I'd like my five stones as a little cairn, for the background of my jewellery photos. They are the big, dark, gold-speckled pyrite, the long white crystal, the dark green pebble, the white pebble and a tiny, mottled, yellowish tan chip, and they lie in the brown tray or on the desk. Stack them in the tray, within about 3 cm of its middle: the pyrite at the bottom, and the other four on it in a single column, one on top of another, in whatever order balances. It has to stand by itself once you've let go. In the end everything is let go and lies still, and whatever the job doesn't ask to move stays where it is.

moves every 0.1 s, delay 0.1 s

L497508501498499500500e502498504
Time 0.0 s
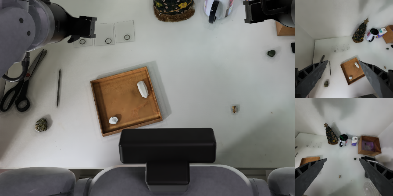C567 R551632352491579561599501513082e597572245 L457637350510583555598502480083e414566249

L487530501492496498500e506493515
L472559499485493497500e512488530
L457582490479490498500e518486545
L446593475475488500500e522488555
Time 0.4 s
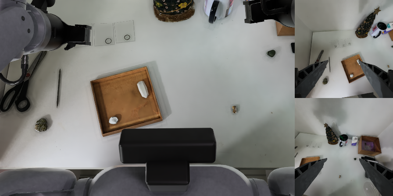C567 R551632352491579561599501513082e597572245 L450653350510589544599496486083e417563257

L439593460474487502500e523493561
L438582448475489504500e523500561
L443564442478491504500e521505554
L454544449483493504500e517507542
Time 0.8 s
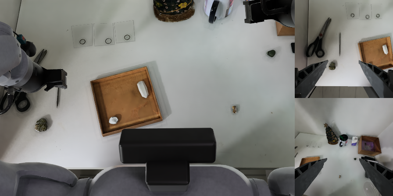C567 R551632352491579561599501513082e597572245 L427688334504599513600496502083e425561279

L470524466489496504500e511506527
L487509485496499502500e505503511
L496502497
hold
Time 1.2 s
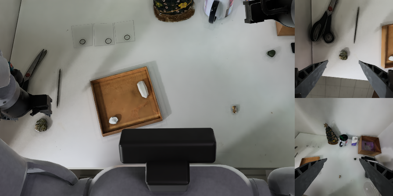C567 R551632352491579561599501513082e597572245 L417697323500600500600500507083e429563289

hold
hold
L499504499499500500492
L500508499499500500492
L500515499500500500475
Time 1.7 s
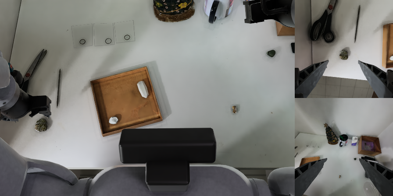C567 R551632352491579561599501513082e597572245 L417698322500600500600500507078e429563290

L501520499500500500479
L502523498500501499482
L502524498500501499491
L501518498
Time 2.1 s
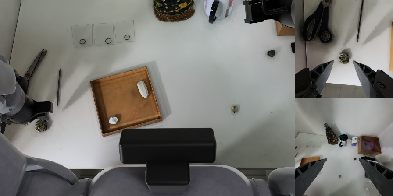C567 R551632352491579561599501513082e597572245 L417706322500600501600500506050e426567295

L501512499
L501507500
L501504500
L501501501500500500480
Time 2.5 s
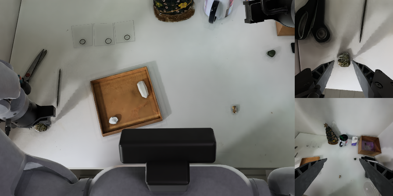C567 R551632352491579561599501513082e597572245 L417710321500600500600500506048e424571299

L501500501500500500480
L501500501500500500490
L500500501500500500495
L500500501500500500495
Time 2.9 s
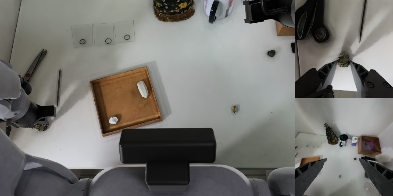C567 R551632352491579561599501513082e597572245 L417710322500600500600500506033e424571299

L500500500500500500495
L500500500500500500505
hold
L506496501500502500500
L511493503500504500500
L523487508500508500500
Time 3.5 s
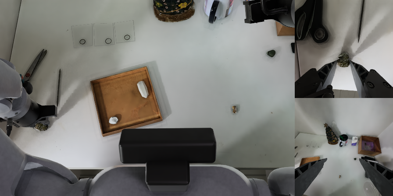C567 R551632352491579561599501513082e597572245 L418709322500600500600500504033e425570299

L533482511500511500500
L544481515501516500500
L550482516501518500500
L556488517501520500500
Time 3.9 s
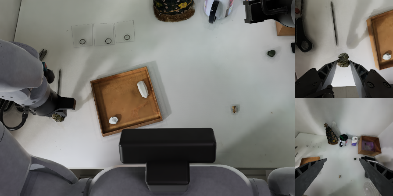C567 R551632352491579561599501513082e597572245 L433703326500600499599499487033e433566298

L558495518501521501500
L556505517500520500500
L554512516500519500500
L546516513500516500500
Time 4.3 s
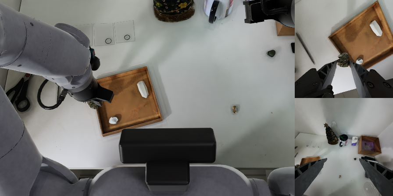C567 R551632352491579561599501513082e597572245 L456702334500600500592500460033e444567302

L540518510499514500500
L527515508500510500500
L518511505500507500500
L508506502500503501500
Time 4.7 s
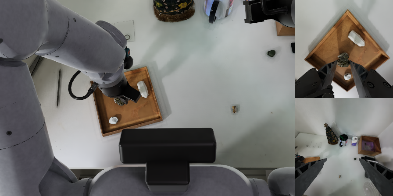C567 R551632352491579561599501513082e597572245 L471708338500600500583500445033e452572310

L503503501
L500502500500500500514
L500501500500500500511
L500500500500500500506
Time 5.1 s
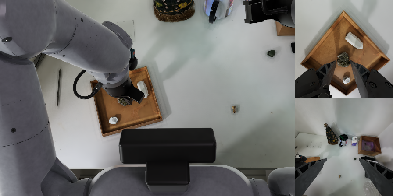C567 R551632352491579561599501513082e597572245 L472709338500600500582500443041e454574312

hold
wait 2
R498502500 L499495501
R496504500 L500490501
R491509499498497497500 L497479502
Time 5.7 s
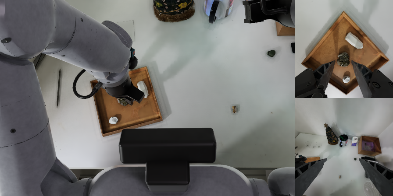C567 R551633352491579561599502513082e597571246 L472708338500600500582500443044e453572310

R488513498497494495500 L494471504
R483519498497489492492 L485463511
R479523498496486489492e487486522 L478459514
R474529497494481486489e483484531 L471459520
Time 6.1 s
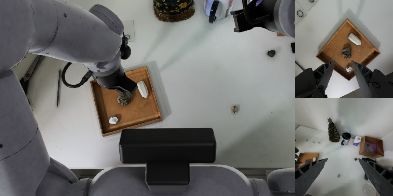C567 R545638352491581558597493524077e595569252 L468696340499600498582500442044e449567303

R473532497493477484493 L467461524
R469535496492473483489 L463469526502499499505
R466537496491470482492 L460476527502499499505
R463541495490466481488 L458487526
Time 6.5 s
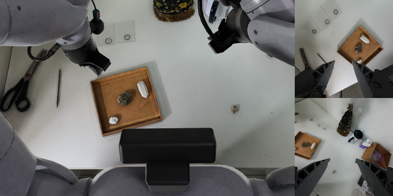C567 R534650351493587548577475558064e588565267 L453682349500600500581500442047e439564296

R462542496490463481491 L458495527e490508509
R461544495489460482489e462502554 L461500523e497508512
R460544494489457483492e451502548 L461501522
R463543494490455484490 L468501518
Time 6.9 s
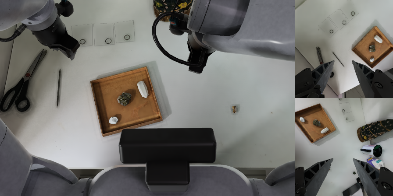C567 R518666350494594533524469592049e576565289 L437679359500600500582500442048e433566298

R463542495489454485493 L474501515
R464540495490453487491 L482501510
R465539496491453489494 L488501507e504503507
R468536495491454491494 L494501503e507501505
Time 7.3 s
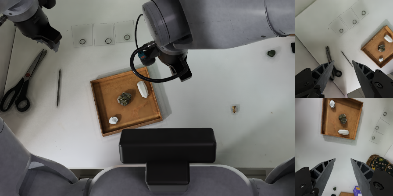C567 R503681349497599517453484587037e557570304 L428680364500600501582500443048e430570301

R470534496492455493500e455521520 L497500501
R474529497493458495500e461520515
R479526497494460495500
R482521498496463497500
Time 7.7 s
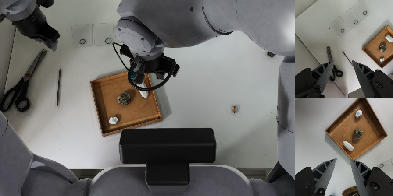C567 R491693348499600504408497539033e541578312 L427680365500600501582500443048e432570302

R485518498497466498500
R489512498498470499500
R493508498499474500500
R496504498499480500500
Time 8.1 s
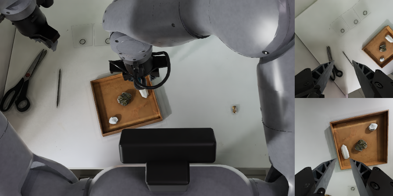C567 R486699347501600501400501490033e535583316 L427680365500600500582500443048e432570302

R497502498499484500500e506506506
R498501499500489501500e508506506
R498500499499494501500 Le505499502
R499500498499497500500 Le505499502
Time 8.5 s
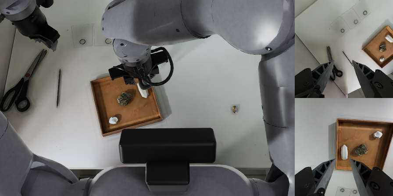C567 R486700347501600501405501470033e536585317 L427680365500600500582500443048e432570302

hold
hold
hold
R499503499
R499506499
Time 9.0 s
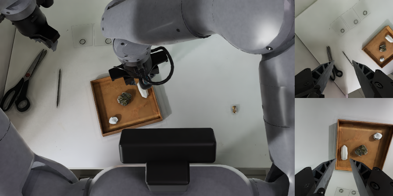C567 R486700347500600500405501468033e536586318 L427680365500600500582500443048e433569303

R499512499
R500516499
R501518498e502514509
R500518498e503515509
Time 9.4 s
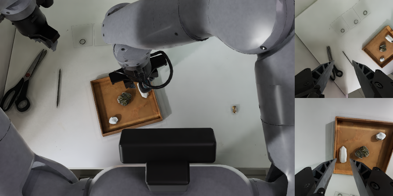C567 R485705347500600501405501468033e535588319 L427680365500600500582500443048e433569303

R499514498
R500509499
R500505500500501500495
R501504500500501500495
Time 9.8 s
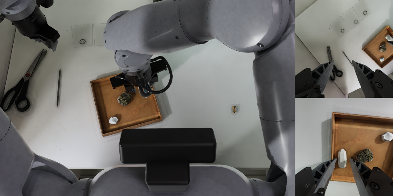C567 R485710346500600500405500468032e536593321 L427680365500600500582500443048e433569303

R501502500500500500486e506505504
R501501500500500500488e507505504
R500500500499501501494
R501500500500500500494
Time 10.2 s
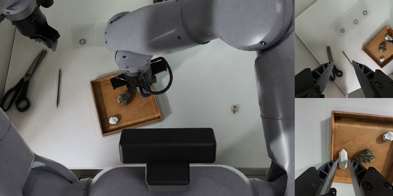C567 R485710346500600500405500468022e537594322 L427680365500600500582500443048e433569303

R501500500500500500494
R501500500500500500504
R499497499500505499500
R498493499500510499500
R493488498501519499500
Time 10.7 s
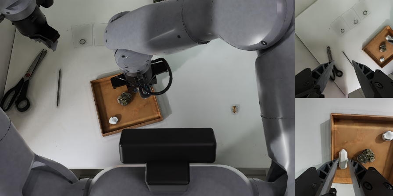C567 R485710346501600499404500474022e537594322 L427680365500600500582500443048e433569303

R491484497501528499500
R488486495502536498500
R487489495503542497500
R485494492503545497500
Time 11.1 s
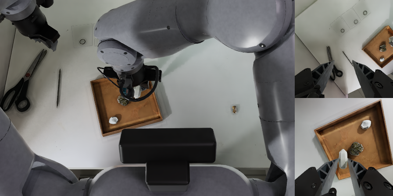C567 R481705344503600500403503522022e535592321 L427680365500600500582500443048e433569303

R484497492503548498500
R484500490503546498500
R485501491503544498500
R486502491503537499500
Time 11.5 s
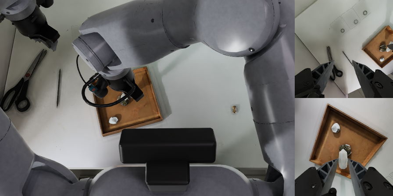C567 R476704341508600502442503581022e531594321 L427680365500600500582500443048e433569303

R488503493503531499500
R491503494501521500500
R493503495500513501500e492498497
R497501498500507500500e491493494
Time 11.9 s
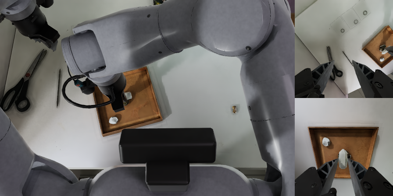C567 R472705338510600501479501598022e530599323 L427680365500600500582500443048e433569303

R501499504
hold
hold
hold
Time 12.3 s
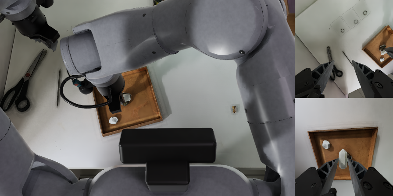C567 R471705338510599502482500598022e528597321 L427680365500600500582500443048e433569303

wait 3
R500501500
R500503500
R500503500
R500503500e491492493
R500503500500499501506e490490491
R501500503
R501500501501500499514
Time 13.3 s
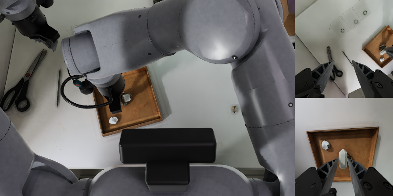C567 R471706338510600501482500598022e526596320 L427680365500600500582500443048e433569303

hold
hold
hold
Re496496496
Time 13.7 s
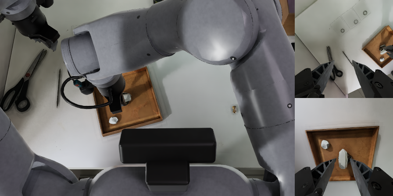C567 R471706338510599502482500598035e525595319 L427680365500600500582500443048e433569303

Re496496496
hold
hold
hold
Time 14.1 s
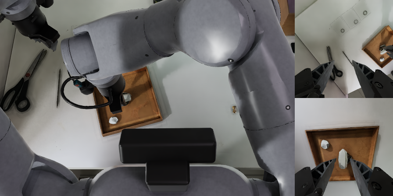C567 R472706338511599502482500598035e524594319 L427680365500600500582500443048e433569303

hold
R500497500
R500494500
R500488499
